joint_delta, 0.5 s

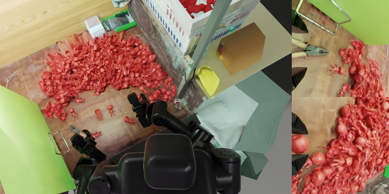R joints -27 -2 51 -105 -62 65 -71, 434 101 70, 71 13 -70, 38 -90 22, 37. L joints 62 22 23 -150 63 18 63, 208 452 84, 48 60 -64, 75 -66 -4, 66. Camera 66 59 1220, 31 0 -95, -4 -100 -1

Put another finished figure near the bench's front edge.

R621463545390483376453463 L500500500500500500500501
